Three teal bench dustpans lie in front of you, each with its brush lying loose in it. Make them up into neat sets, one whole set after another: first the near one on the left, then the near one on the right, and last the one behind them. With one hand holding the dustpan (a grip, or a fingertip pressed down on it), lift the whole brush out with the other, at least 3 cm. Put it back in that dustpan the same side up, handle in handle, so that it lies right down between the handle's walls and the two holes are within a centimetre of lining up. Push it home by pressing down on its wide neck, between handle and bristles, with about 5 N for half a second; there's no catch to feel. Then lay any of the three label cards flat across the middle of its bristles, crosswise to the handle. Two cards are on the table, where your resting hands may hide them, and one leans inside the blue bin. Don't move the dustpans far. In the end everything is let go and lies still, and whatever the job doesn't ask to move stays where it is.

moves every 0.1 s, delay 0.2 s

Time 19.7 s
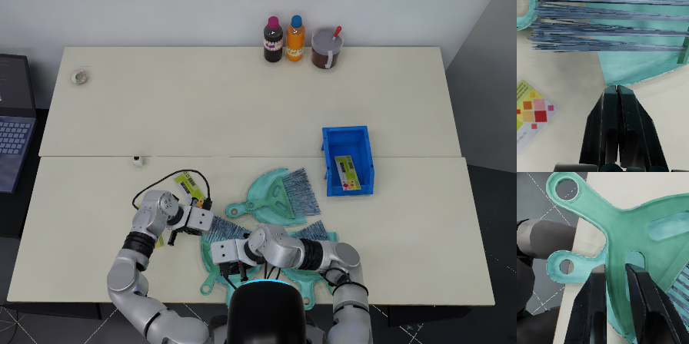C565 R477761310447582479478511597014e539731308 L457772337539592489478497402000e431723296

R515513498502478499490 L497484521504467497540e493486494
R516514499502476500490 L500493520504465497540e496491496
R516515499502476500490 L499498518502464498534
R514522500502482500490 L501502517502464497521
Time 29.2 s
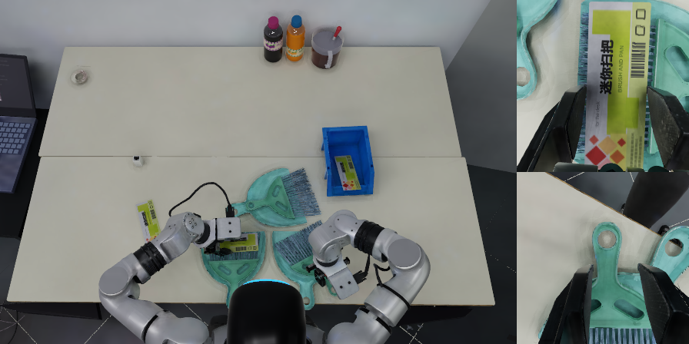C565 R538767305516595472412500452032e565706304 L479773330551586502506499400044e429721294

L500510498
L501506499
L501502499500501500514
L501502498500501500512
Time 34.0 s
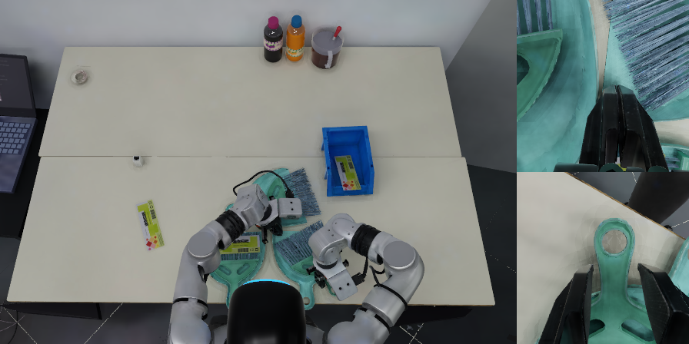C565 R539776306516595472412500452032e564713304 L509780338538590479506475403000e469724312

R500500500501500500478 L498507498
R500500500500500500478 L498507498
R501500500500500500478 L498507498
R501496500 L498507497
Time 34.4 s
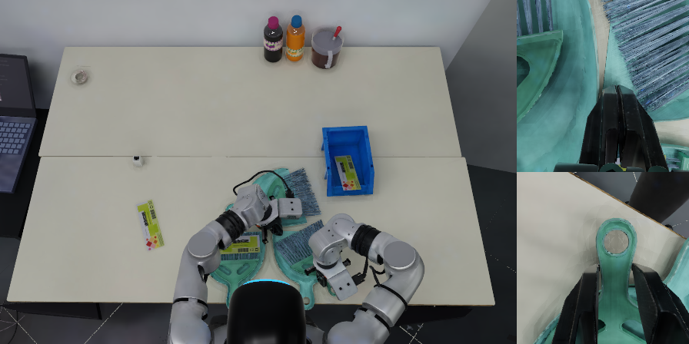C565 R539776306516595472413500452023e565713304 L509780338538590479506475403000e469724312

R500492500 L498507498
R500478500 L498507498
R499465498 L498507498
R500462497 L498507497
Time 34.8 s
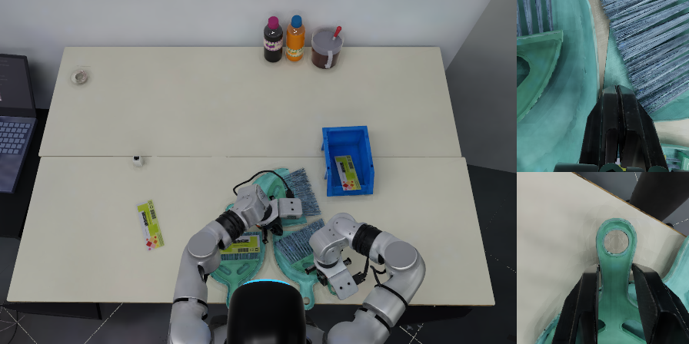C565 R539774306515595473412501452023e565711304 L509780338538590479506475403000e469724312

R499465494 L498507497
R499480494497500500490 L498507498
R499491495 L498507498
R499499496 L498507498
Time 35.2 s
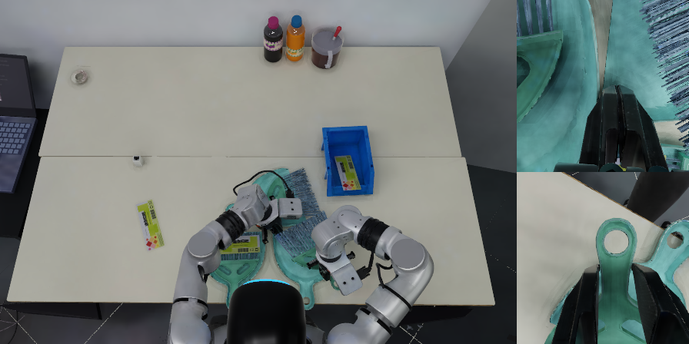C565 R539762307515595474412501452023e566703303 L509780338538590479506475403000e469724312

R499499498 L498507497
R499499499 L498507497
L498507497
L498507498
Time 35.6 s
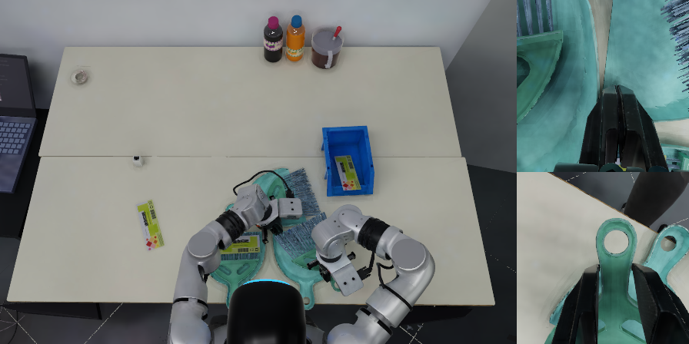C565 R539761306516595473412500452023e566702303 L509780338538590479506475403000e469724312

L498507498
L497500498
L498493497
L493482500
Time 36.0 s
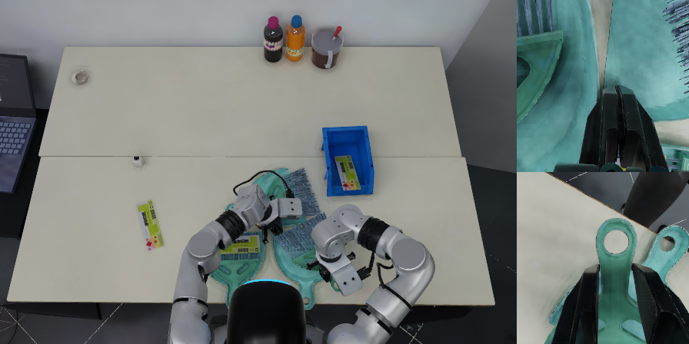C565 R539761306515595472412500452023e566702303 L509780338538590479506475403000e469723312

L490472503
R495502497501506500490e498493500 L486461506
R489505495501511500490e498493500 L485456505
R485509492501517500490 L489459503
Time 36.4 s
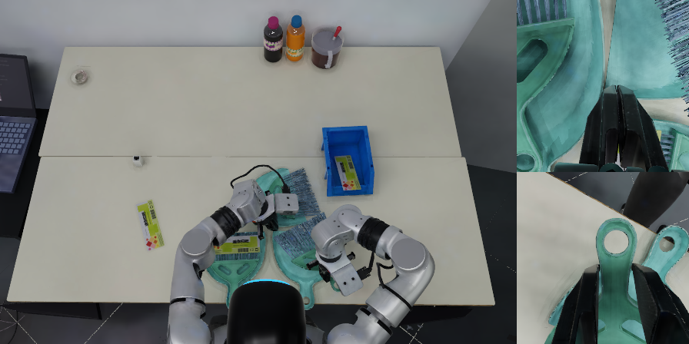C565 R538761306515595472412500452023e566701303 L506774340536591481507477403000e466720313

R483511490501521500490 L494466500
R480510490502522500490 L488483499500493500540
R479510489502523500490 L477496499503485500540
R479512490502523500490 L465505499505475500540
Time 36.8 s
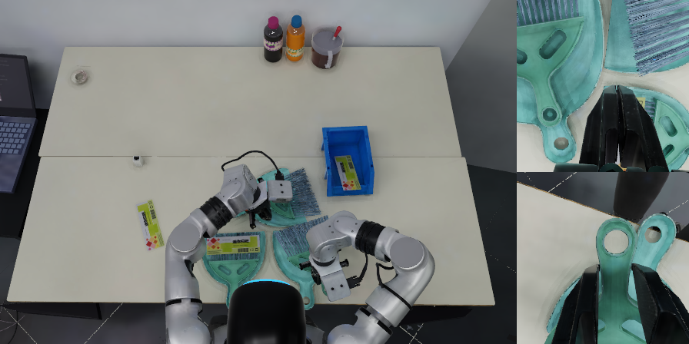C565 R533763304510595472405501470023e565700303 L502760342536591481507477403005e461712314

R479514490501522500490 L460507498507471500533
R485520493501516501490 L457506499508468500520
R491527495500509501490 L456504500509468500509
R497525499501504500490 L456503501510468499500
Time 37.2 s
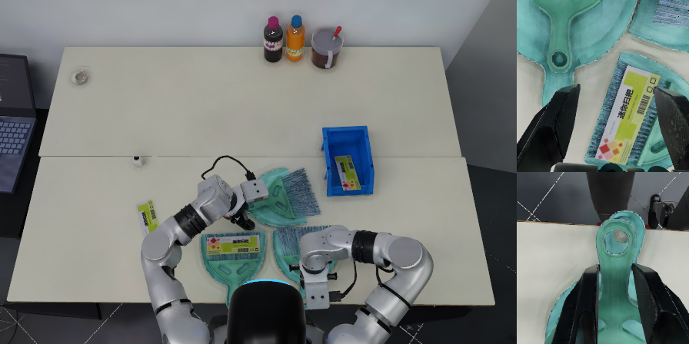C565 R526767300503596472400502495023e565702304 L487763342538593499538484409058e448715310

R499520502 L454501503511467499500
R501511504 L453500504511467500500
R501506502 L453499504511467499500
R501502501501499500514 L454502502510467499500
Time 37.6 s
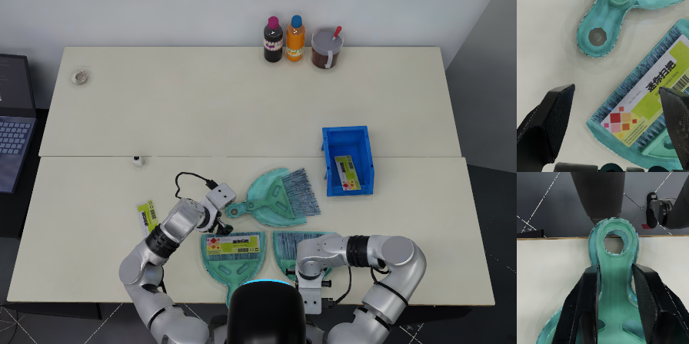C565 R524775299501596472400502501023e563706305 L470767342532592523571493430063e436725301

R501502500501499500509 L454502503511467499500
R501502500500499500507 L451501504511466499500
L450501504512466499500e487511468
R500493499 L450501504512466499500e487506469
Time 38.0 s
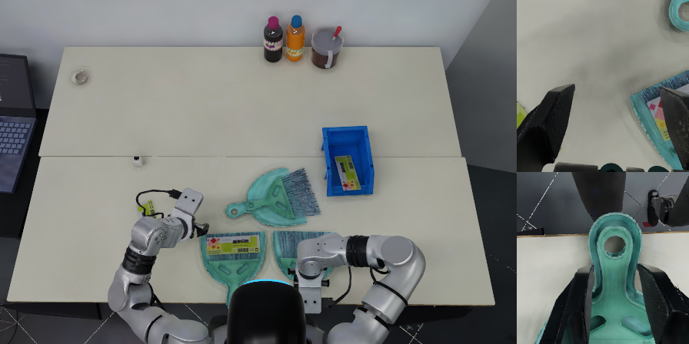C565 R524775300501596472400502501032e563707305 L453769343517589543593500464063e430732290

R500485499 L450502504511466500500
R500487512500500501468 L455503505511468499500
R499494523500500501468 L455503503510470500500
R499500536500500501482 L463503501507476501500
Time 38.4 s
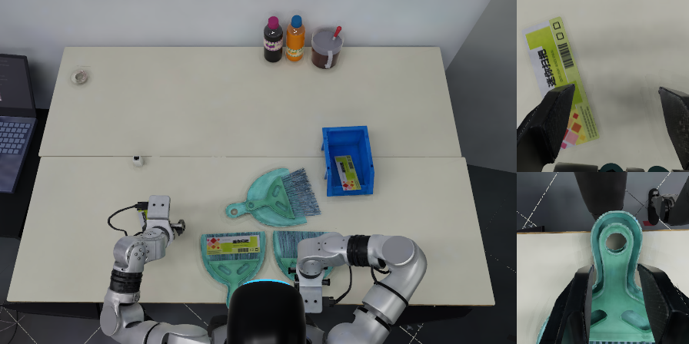C565 R525773300502596473400502500025e563706305 L436772343497583556600502504063e427736280

R499501542 L470502500505482502500
R500500537 L483501499503490501500
R500500530 L491502498501495501500
R500504516 L496501498
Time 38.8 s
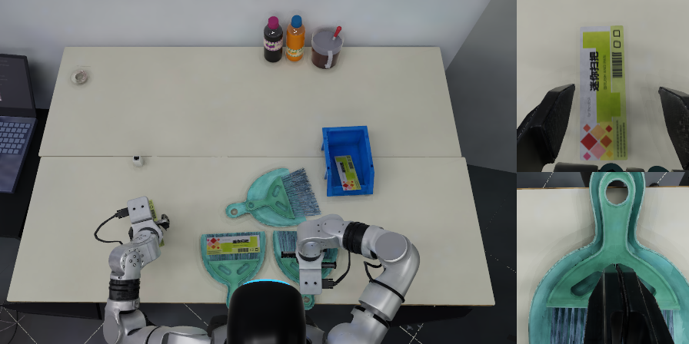C565 R525773311502596473400502499000e560706307 L426773345482578560595499530063e428739277

R499509508 L498502497
R499512503 L498501497
R499513504 L499501497
R499508504e500510500 L499501498
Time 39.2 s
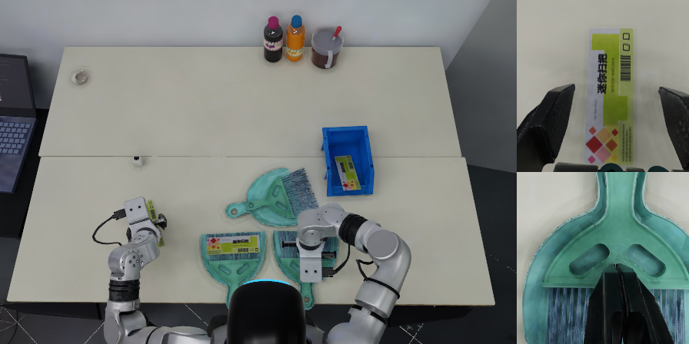C565 R525776316502596472400502500000e557709309 L424773345480577560595499533063e428739276

R499506503e501508499
R499505503501503500500
R499505502501503500500
R499505502501503500500
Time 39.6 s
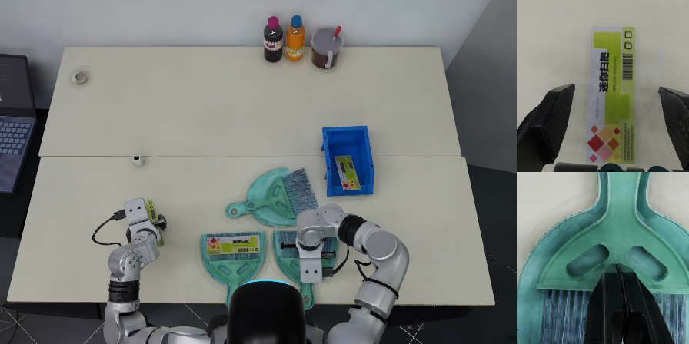C565 R525777316502596471400501497000e557711309 L424773344480578560594500533063e428739276

R499505502501503500500
R499505502501503500500
R499505502501503500500
R499501502501503500500
R499497502501503500500
R499497502500503500500
R500498501
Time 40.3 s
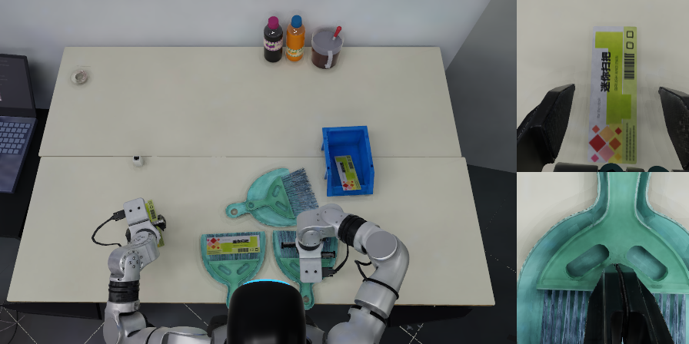C565 R525777316502596472400501497000e557711309 L424773344479577560594500533063e428739276

hold
hold
hold
hold
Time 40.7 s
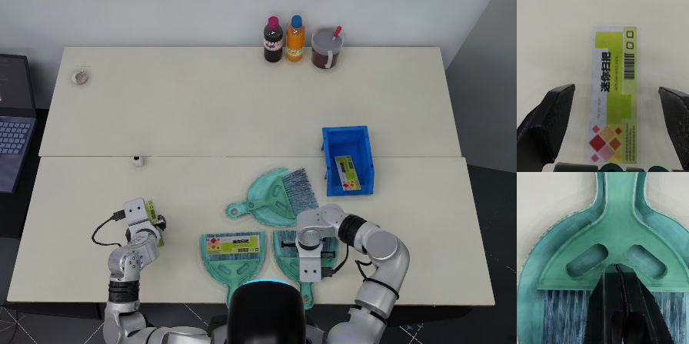C565 R525777316501596472400501499000e557711309 L424773344479577560594500533063e428739276

hold
hold
hold
hold
R500502501
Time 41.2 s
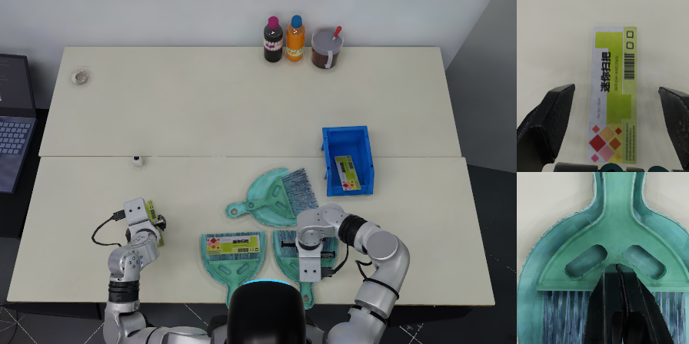C565 R525777316501596472400501500000e557711309 L424773344479577560594500533063e428739276

R500504501
R500504501
R500504500
R499503500
R499503499
R500503499
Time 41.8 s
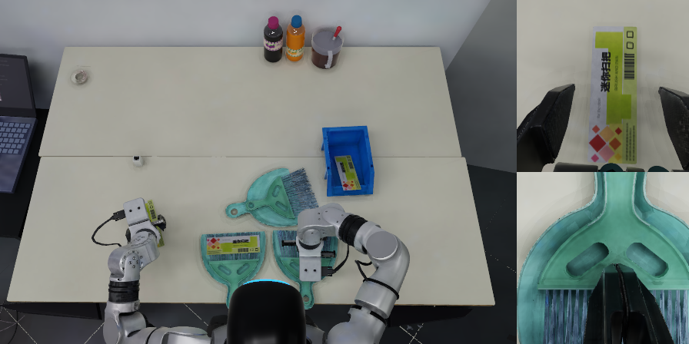C565 R525777317501596472400501501000e557711309 L424773344479577560594500533063e428739276

R500503499
R500503499
R500503499
R500503499
R500503499
R500503499
R500503499
R500503499
R500496499 L499511501
R500489499 L498523501
R499483499 L498526501
R498481498 L499523501
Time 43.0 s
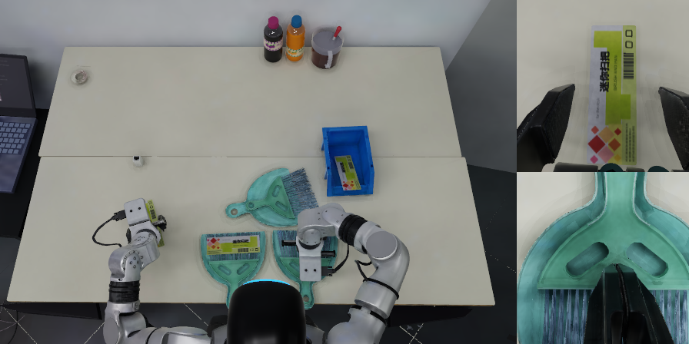C565 R525777317501596472400501501000e557711309 L424775344480577560595500532063e428740276

R501485502499507501522 L500513501
R503489506498515503522 L500507500
R506489512497524504516 L500503499500499499470
R507488516496529505500 L501503499499499499470
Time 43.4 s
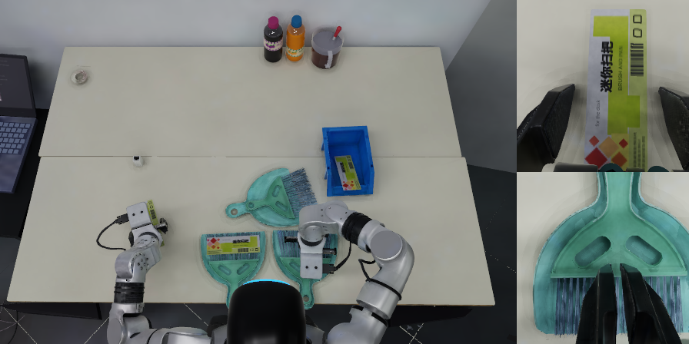C565 R526772318500596472400501506012e559708308 L423781345479577560594500533063e429741275

R509488519496533505500 L501503499499500499482
R509488519495534506500 L502503498499500499490
R509488519496534506500 L502497498499500499490
R509488519496534506500 L502491498499500499490
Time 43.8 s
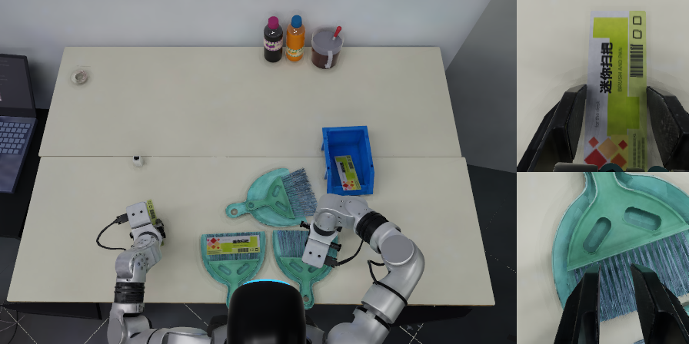C565 R529768323486594471408498539021e563706305 L423781345478577560594500534044e429741275

R510487520496534506500 L510482496499506500490
R510487520495535506500 L518474495501512500490
R509487521495535507500 L535476491502523500490
R510487521496535506500 L549484486502530500490
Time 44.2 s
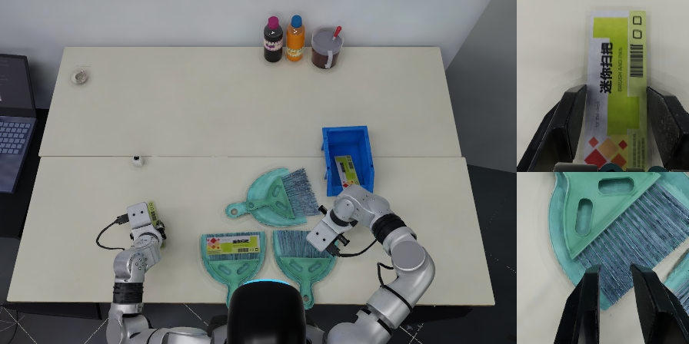C565 R533765329469592476431496572021e567705302 L425779343481578559595501530044e429741274

R510487521496534506500 L559490483502536500490
R511487521496534506500 L561492482502537500490
R508487521497532506500 L561493483502537500490
R509488520497530505500 L561494484502537500490
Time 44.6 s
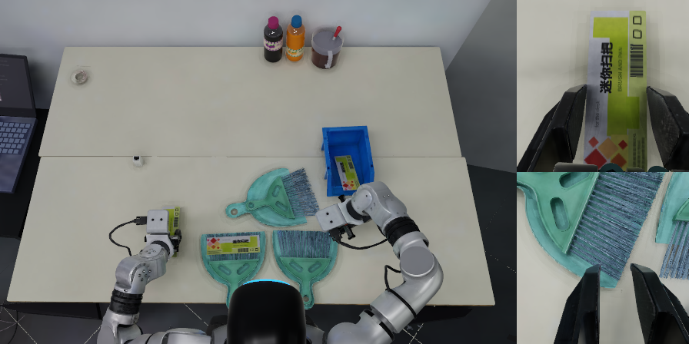C565 R537761335456589486466498594021e570704299 L441775337504578562600499495044e426738271

R507490516498523504500 L563496486501537501490
R504491512499518504500 L564496488501537501490
R502493509500510503500 L566499490500537501490
R500494505501505502500 L567502490499537501490
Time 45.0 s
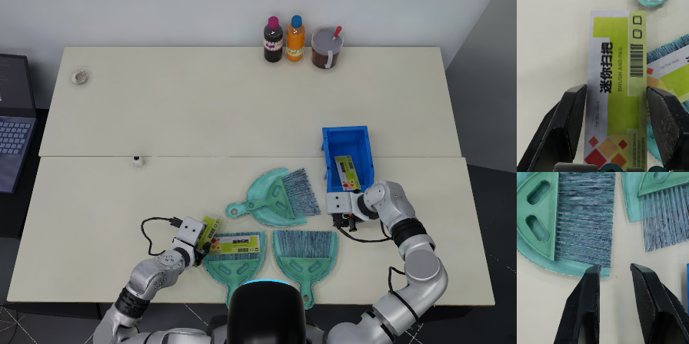C565 R540759340449586497497502600021e572703298 L462772332531577556588499452044e425736273

R498496503 L570504494499537501490
R498496503 L570505496499536502490
R498496503 L570507499499536502490
R499496503 L570507501499535502490
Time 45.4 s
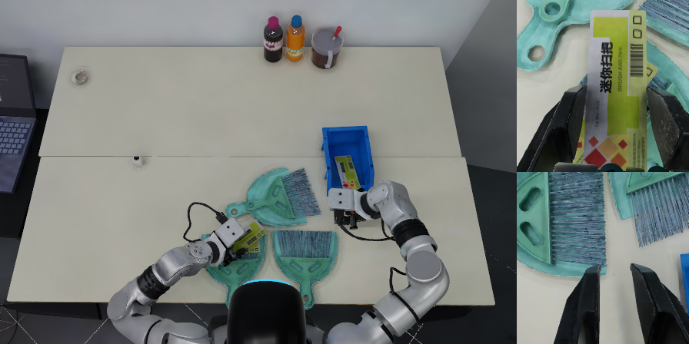C565 R541758341448585500504502600021e572703297 L487771330554576537558499418044e432736288

R499497502 L566507503500533502490
R500498502 L562506504500531502490
L546505505501524502490
L534503506502518501490
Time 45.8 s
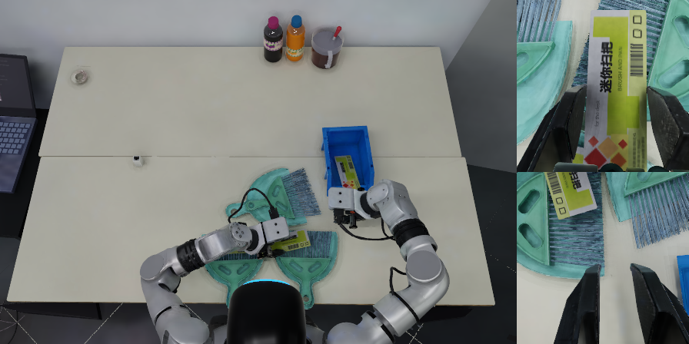C565 R541757342448585501504501600021e572703297 L513772330564576510518498402044e446733303

L516500506502509500490
L508497506502504499490
L502495505
L503494505503501499490
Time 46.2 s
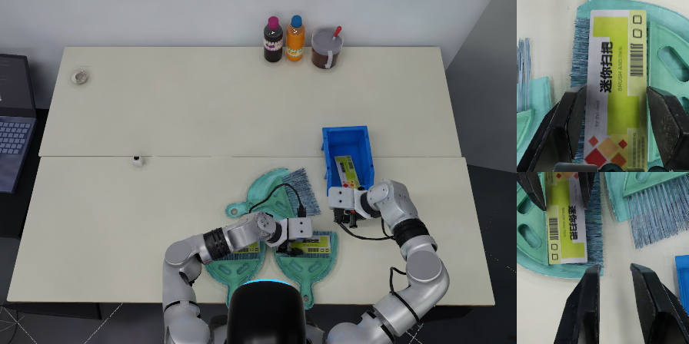C565 R541757342447585502504501600021e572703297 L523774330563577497499497400044e457730309

L504493504503501499490
L504493505503501499490
L503494503
L502497502
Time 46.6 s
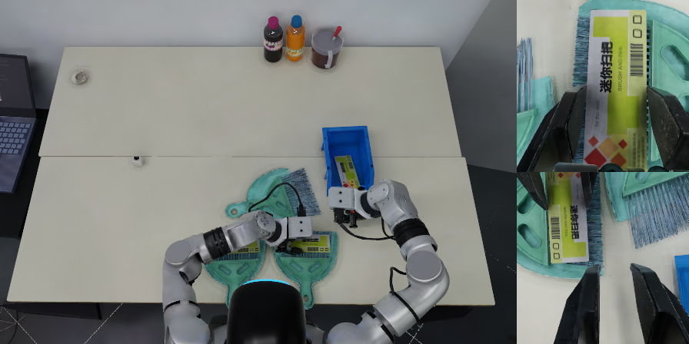C565 R541757342447585502504501600021e572703297 L524774331563578497498498400044e457730309

L501498501
L501498501
hold
hold
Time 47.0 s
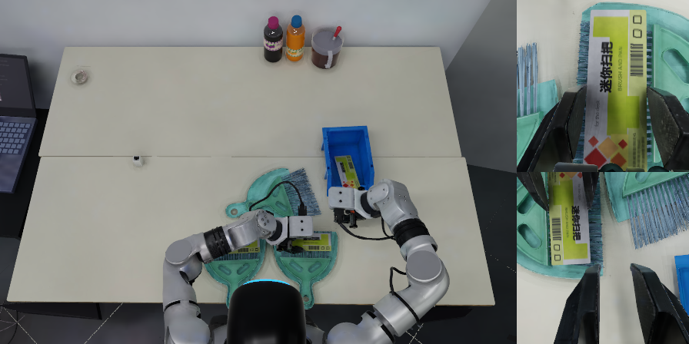C565 R541757342447585502504501600021e572703297 L524773331564577498498499400044e458729309

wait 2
L503506500
L506512500500498500490
L504515501
L500517499
L498511500
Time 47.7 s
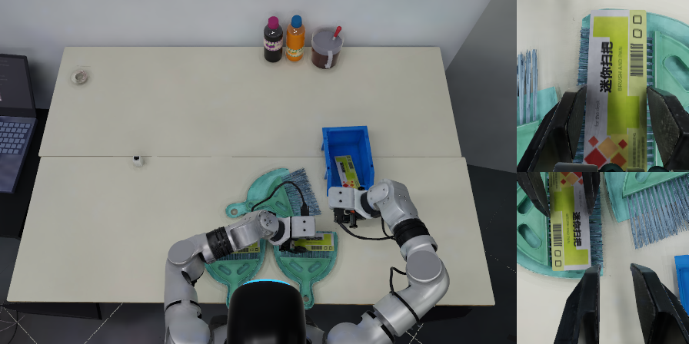C565 R541757342447585502504501600021e572703297 L526774331564576498498499400044e459730309

L499507499
L499504499499500501514
L499504498499500501512
L499504498499501501509
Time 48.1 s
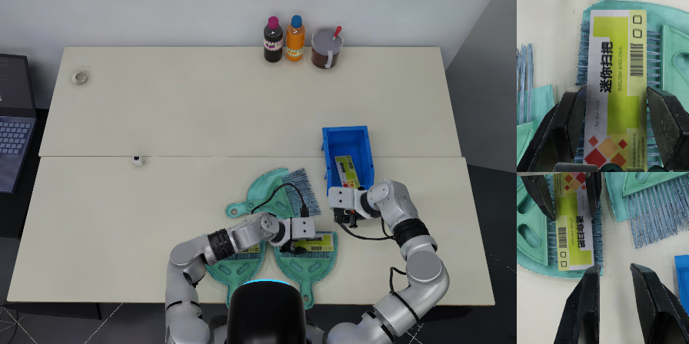C565 R541757342447585502504501600021e572703297 L526776332564577499499500400045e459732309

L499503498
L499503498
hold
L500496499
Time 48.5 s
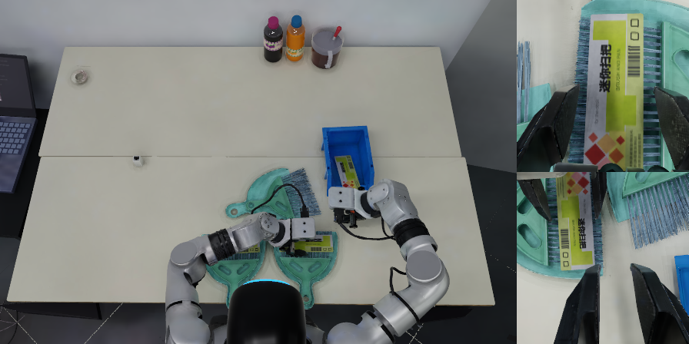C565 R541757342447585502504501600021e572703297 L526777331564577499499499400055e459731309

L500490499
L500480500
L500472501
L500472500
L500476499
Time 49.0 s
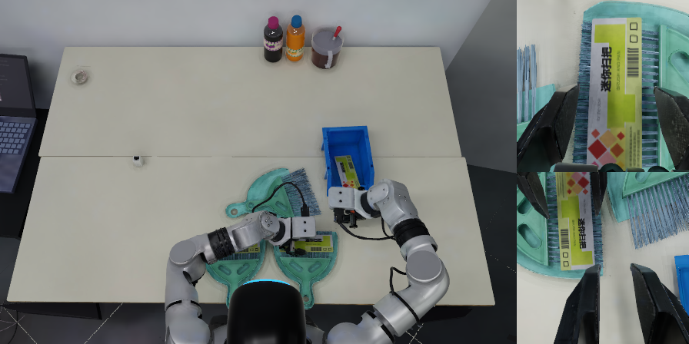C565 R541757342447585502504501600021e572703297 L525774332563578499498500400055e459730309

L500485499
L500492499
L500497500
L500497501
